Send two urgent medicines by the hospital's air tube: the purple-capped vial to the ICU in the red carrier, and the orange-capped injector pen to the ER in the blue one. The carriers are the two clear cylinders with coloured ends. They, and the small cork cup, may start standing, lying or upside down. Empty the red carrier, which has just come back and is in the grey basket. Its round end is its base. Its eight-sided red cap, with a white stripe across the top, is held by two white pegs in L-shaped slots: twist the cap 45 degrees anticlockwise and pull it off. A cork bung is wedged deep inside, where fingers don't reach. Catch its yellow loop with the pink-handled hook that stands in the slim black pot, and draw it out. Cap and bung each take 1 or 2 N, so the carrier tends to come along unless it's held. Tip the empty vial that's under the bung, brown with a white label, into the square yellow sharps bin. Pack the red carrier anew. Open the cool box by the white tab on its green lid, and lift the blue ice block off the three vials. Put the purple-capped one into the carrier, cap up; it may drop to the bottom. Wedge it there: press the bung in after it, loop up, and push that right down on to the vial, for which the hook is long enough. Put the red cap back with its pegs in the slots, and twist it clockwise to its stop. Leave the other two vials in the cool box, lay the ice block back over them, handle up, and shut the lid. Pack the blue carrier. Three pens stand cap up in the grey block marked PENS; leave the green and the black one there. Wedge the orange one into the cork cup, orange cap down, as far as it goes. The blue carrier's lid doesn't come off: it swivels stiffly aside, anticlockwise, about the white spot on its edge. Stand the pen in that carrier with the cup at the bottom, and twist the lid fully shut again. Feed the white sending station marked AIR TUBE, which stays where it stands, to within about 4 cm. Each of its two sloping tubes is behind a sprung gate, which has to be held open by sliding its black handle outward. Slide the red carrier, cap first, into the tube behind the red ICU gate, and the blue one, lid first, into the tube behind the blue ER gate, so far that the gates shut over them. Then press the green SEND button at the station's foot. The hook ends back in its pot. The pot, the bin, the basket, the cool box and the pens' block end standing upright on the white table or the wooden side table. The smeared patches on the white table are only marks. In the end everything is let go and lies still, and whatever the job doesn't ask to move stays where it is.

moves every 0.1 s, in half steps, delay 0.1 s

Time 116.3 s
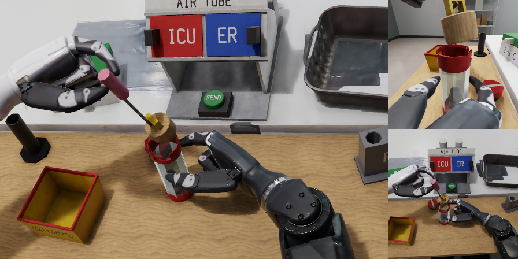C550 R456662370400509501501502600041e506657284 L452612365589516457546474585015e353621327

hold
hold
hold
hold
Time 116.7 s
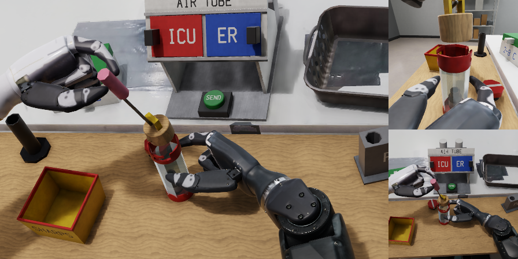C550 R456662370400509501501502600041e506657284 L452611365589516457546473585015e353621327

hold
hold
hold
hold
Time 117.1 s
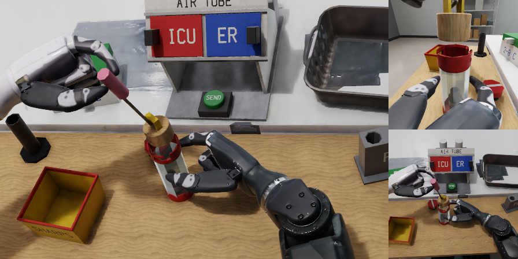C550 R456662370400509501501502600041e506657284 L452611365589516457546473585015e353621327

hold
hold
hold
hold
hold
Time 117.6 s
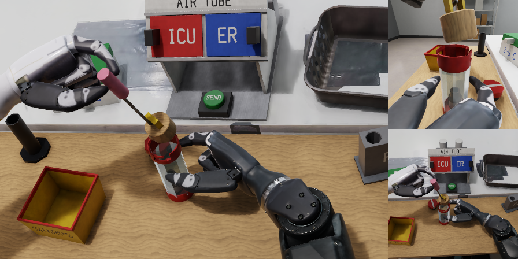C550 R456662370400509501501502600041e506657284 L452611365589516457546473585015e353621327

hold
hold
hold
hold
hold
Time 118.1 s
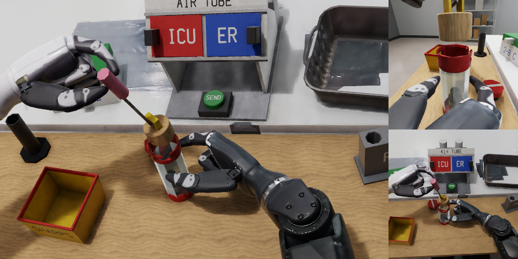C550 R456662370400509501501502600041e506657284 L452611365589516457546473585015e353621326

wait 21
L496494505502496499490
L492490507501492497490
L474490515503478496490
L459494521503466498490
L446516523501462502490
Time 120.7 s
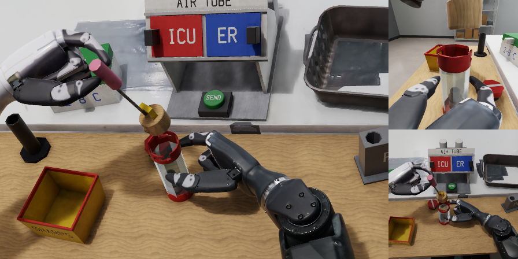C550 R456662370400509501501502600041e506657284 L449608368593514467536471589015e351621324

L442534523499460503490
L446554523497466504490
L451564518496472505490
L470546512495482503490
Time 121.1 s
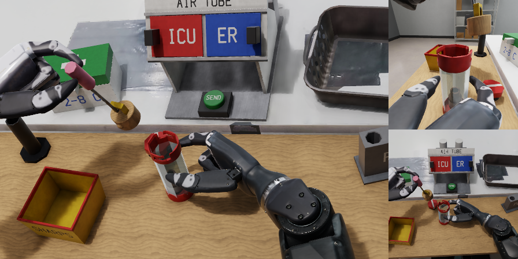C550 R456662370400509501501502600041e506657284 L439614373599515491513470595015e344623316

L473548513497486502490
L472556520499486503490
L479546516497488502490
L484548513496492500490
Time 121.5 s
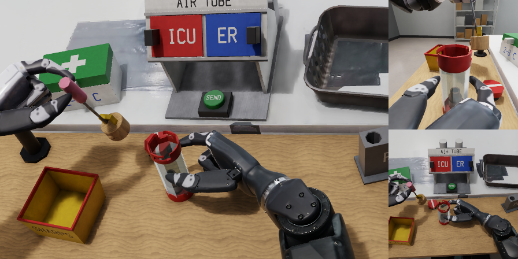C550 R456662370400509501501502600041e506657284 L433623376599516502503471596015e343627311

L484550513498494501490
L485550515498494501490
L491546512e516528487
L494536510499498498490e516528489
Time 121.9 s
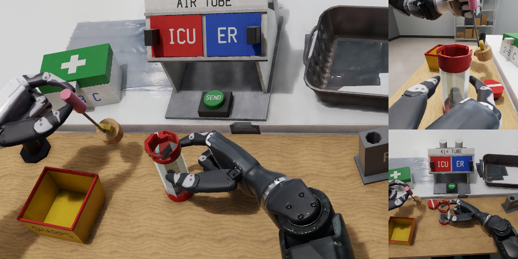C550 R456662370400509501501502600041e506657284 L430631379598516506499472596015e344630309

L498530508
L497526506
L497522504
L499518503
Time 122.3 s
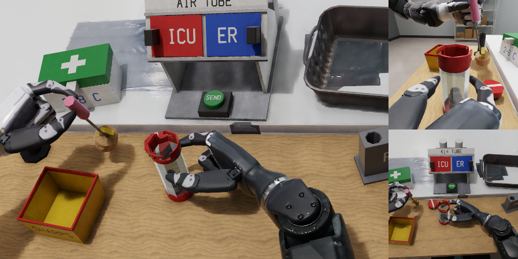C550 R456662370400509501501502600041e506657284 L428636381599515507497472596015e347633308

L503518501
L503518501500500500490
L503518501e516520491
L503514501e513520490
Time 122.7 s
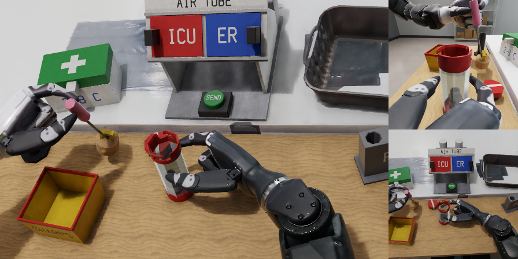C550 R456662370400509501501502600041e506657284 L428638382599515508497471596015e348635308

L503508501
L502504499
L502504499
L503504498
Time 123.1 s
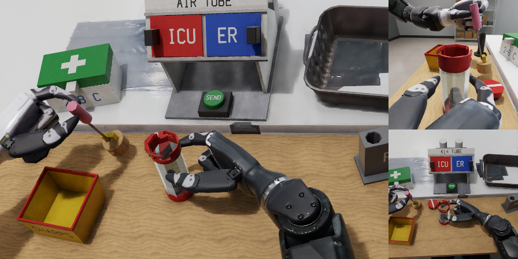C550 R456662370400509501501502600041e506657284 L428639382599515508497472596015e349637307

L503502498
hold
hold
hold
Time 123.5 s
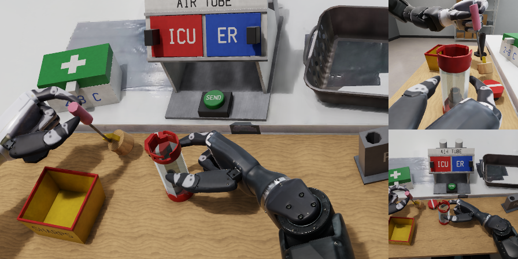C550 R456662370400509501501502600041e506657284 L428640382599515508497472596015e349637307

hold
hold
hold
hold
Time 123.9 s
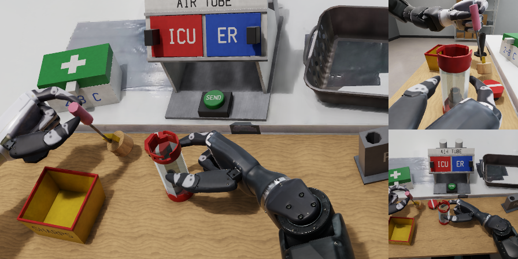C550 R456662370400509501501502600041e506657284 L428640382599515508497472596015e349637307

hold
hold
hold
hold
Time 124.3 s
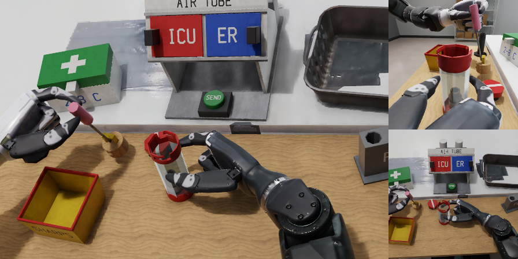C550 R456662370400509501501502600041e506657284 L428640382599515507497472596015e349637307

hold
hold
hold
hold
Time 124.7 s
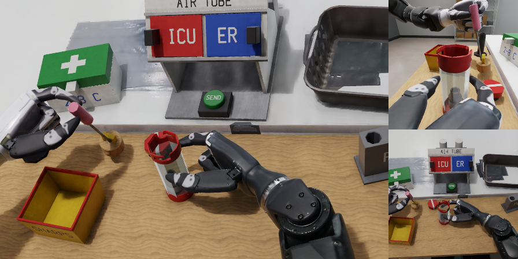C550 R456662370400509501501502600041e506657284 L428640382599515507497472596015e349637307

hold
hold
hold
hold
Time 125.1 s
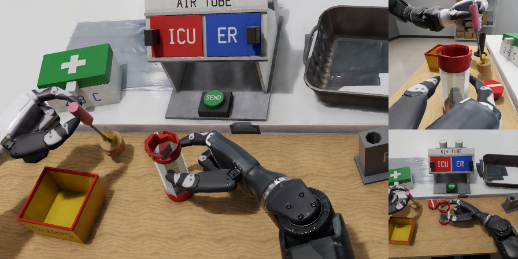C550 R456662370400509501501502600041e506657284 L428640382599515507497472596015e349637307

hold
hold
hold
hold
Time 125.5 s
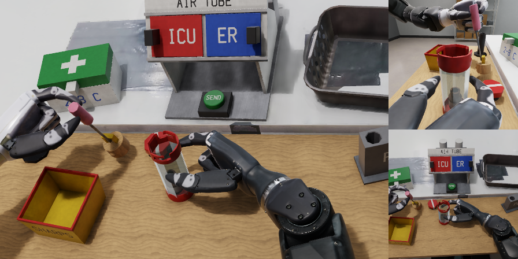C550 R456662370400509501501502600041e506657284 L428640382599515507497472596015e349637307

hold
hold
hold
hold
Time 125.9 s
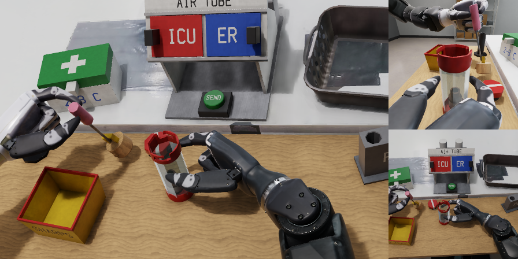C550 R456662370400509501501502600041e506657284 L428640382599515507497472596015e349637307

hold
hold
hold
hold
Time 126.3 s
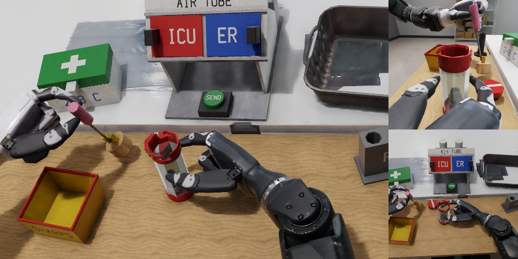C550 R456662370400509501501502600041e506657284 L428640382599515507497472596015e349637307

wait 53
L500508500
L500516500
L499526498
L501532497
L504526507488500502490e514514497
L509518516478500505490e509502509
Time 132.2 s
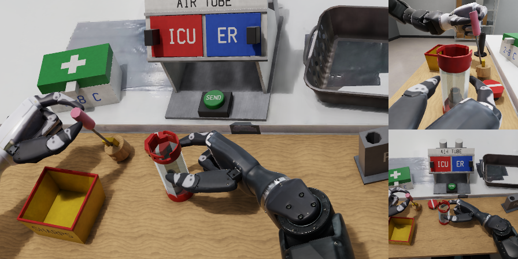C550 R456662370400509501501502600041e506657284 L428644382598516507497473596015e350638307

L510500526472500507490
L513494532467502511490
L511494528472502511490
L510492522480502509490
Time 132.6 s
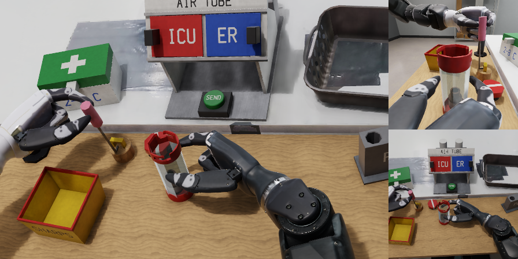C550 R456662370400509501501502600041e506657284 L430645387598521504497493600015e351636310

L504494507490502506490
L500496496
L495498482
L491500475
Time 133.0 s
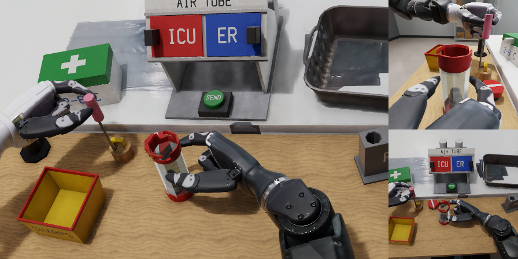C550 R456662370400509501501502600041e506657284 L431644388597525502498499600015e351633313

L485492469
L483482466
L485464474e464466493
L488458482e465458503
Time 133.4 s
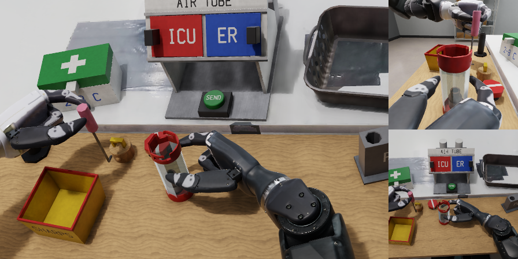C550 R456662370400509501501502600041e506657284 L429642382597525501499500600015e347632310

L492472493
L497486499
hold
hold
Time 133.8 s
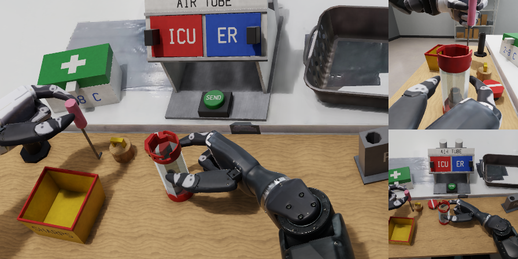C550 R456662370400509501501502600041e506657284 L428637380597526501499500600015e343628310

hold
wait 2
L486492508
L469486515500498500490
L437470531500496500490
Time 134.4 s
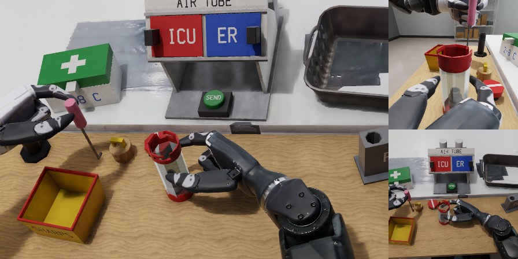C550 R456662370400509501501502600041e506657284 L427637381597525501498500600015e342626310

L410454543500494500490
L390446557504492503490e457430501
L385446560504492503490e463430504
L385460557503492505490
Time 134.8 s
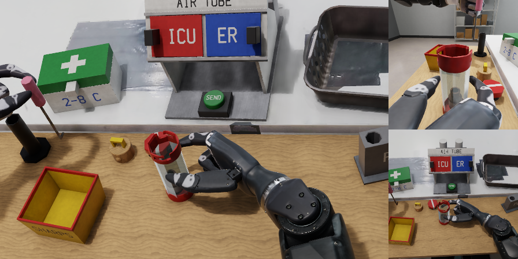C550 R456662370400509501501502600041e506657284 L411629389597524504495501600015e336618310

L389476555502492503490
L417490540503492501490
L440498529502494499490
L474502510
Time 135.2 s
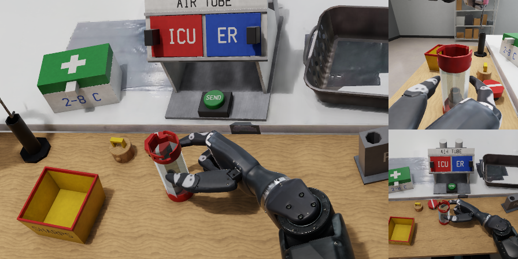C550 R456662370400509501501502600041e506657284 L392625398596525509490500600015e333611310

L490500506
hold
hold
hold
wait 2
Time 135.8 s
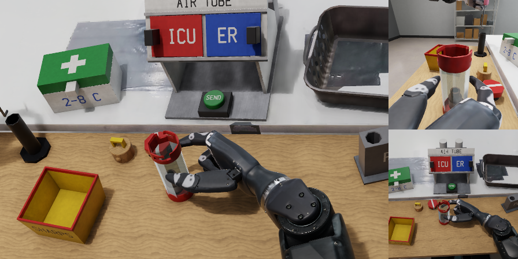C550 R456662370400509501501502600041e506657284 L390626399596525510490500599015e333611311

hold
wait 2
L500506500
L501512502
L501528502497498499490
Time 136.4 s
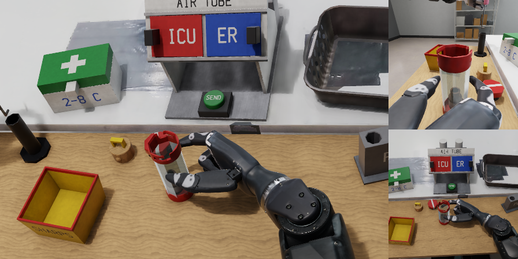C550 R456662370400509501501502600041e506657284 L390625399596525510490499600015e334612311

L500540500
L500554500
L497566499
L499570498
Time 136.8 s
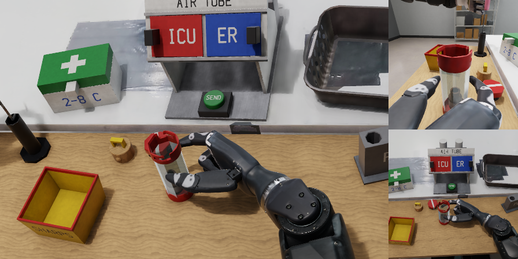C550 R456662370400509501501502600041e506657284 L390631400597523511490499599015e336615311

L500564496
L501546497
L499540498e519534496
L499536498e520534496
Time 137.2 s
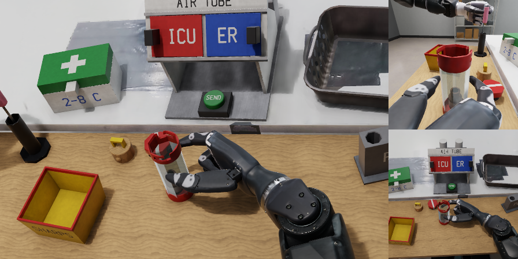C550 R456662370400509501501502600041e506657284 L391640400597524510490499599015e339621311

L499534498
L498530497
L497524499
L497522499
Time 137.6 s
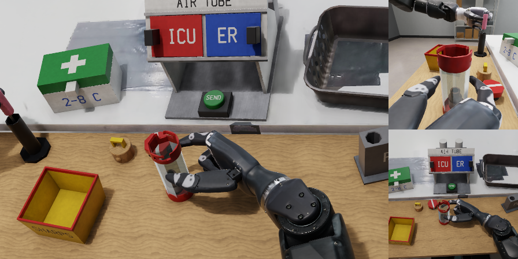C550 R456662370400509501501502600041e506657284 L391645400597523510489500599015e342625311

L499522498
L499522498e516524496
L501520497e516524496
L499512498
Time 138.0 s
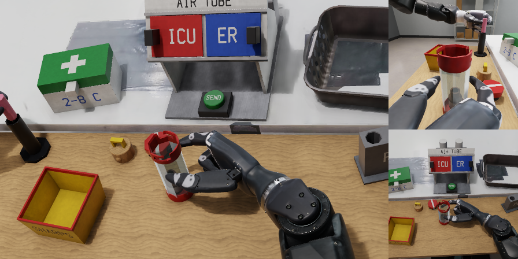C550 R456662370400509501501502600041e506657284 L391648400597524510490499599015e344627311

L496510497
L497508499
L497506499
L499506498
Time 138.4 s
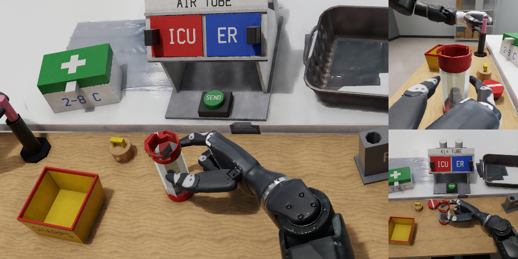C550 R456662370400509501501502600041e506657284 L391649400597524510490499599015e344629311

L497506499
L497506499
L499504498
hold
hold
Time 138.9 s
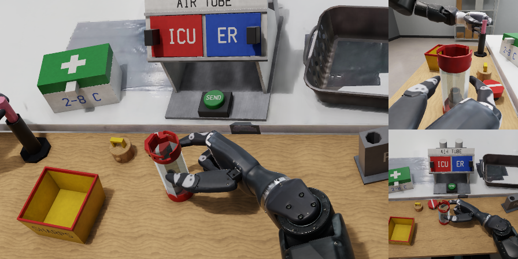C550 R456662370400509501501502600041e506657284 L390650399596524510489500599015e344629311

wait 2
L500500500500500500529
L500500500502500499529
L500500500500500500521
L500500500500500500505
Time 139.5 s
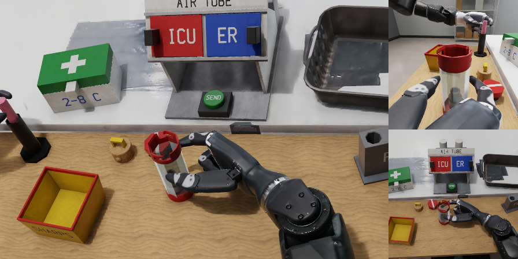C550 R456662370400509501501502600041e506657284 L390650399596524510490500599034e344629311

hold
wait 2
R498488501501498497490 L493496499
R497476502 L484494500
R478452505514492488490 L473488497
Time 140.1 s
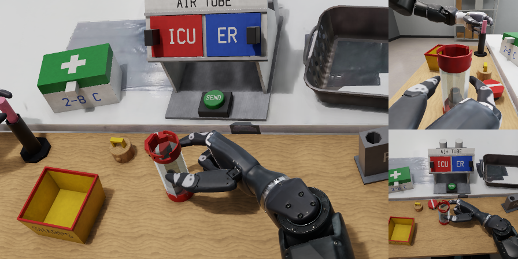C550 R455661370400510500501503600041e506657284 L390650399596524510490500599035e344629311

R461430512525488479490 L464484497
R438424521542484468490 L467484498
R423428527555482460490 L472486499e499504494
R416446526563480458490 L484492500e504510495
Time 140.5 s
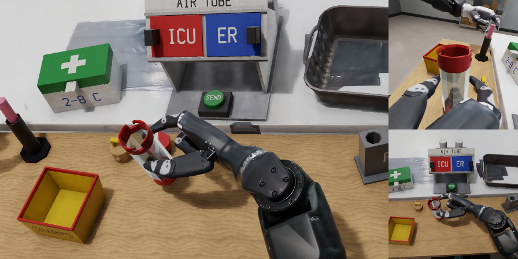C550 R447653372404529496491486599041e506654290 L385647399596525510490500600035e343627310

R419460527565480457490 L492496502
R427484525562480456490 L503504498
R430494523562480456490 L503504496
R437506522558480456490
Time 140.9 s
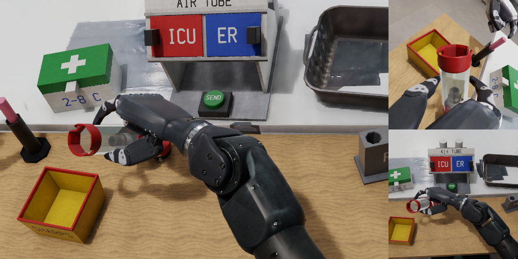C550 R431651376421561505465449579041e504646301 L383646399596524511489499599035e343628309

R440512520557478454490
R450514517548476455490e498436563 Le511512499
R456512515540476457490e498430565 Le512514500
R479502521530482467490 L501496502
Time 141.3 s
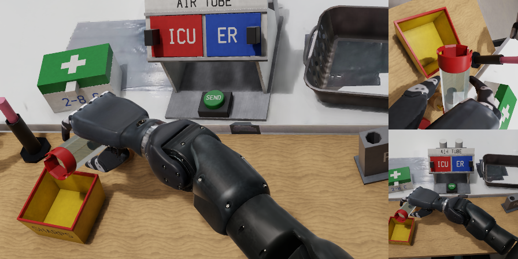C550 R420657376439578515440442556041e502639309 L383647399596525510490500599035e343629309

R492492523518490479490
R495492512509494491490
R497494504505496497490e502484512
R498494501e505488509
